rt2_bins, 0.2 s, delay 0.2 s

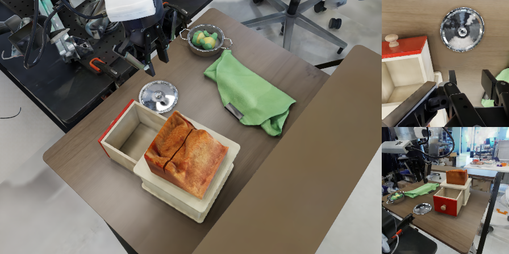R 480 -86 159, 13 2 -99, -8 100 1, 38. Camera 785 -318 629, -30 33 -89, 73 68 0

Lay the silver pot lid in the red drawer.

0 132 128 105 128 127 128 146
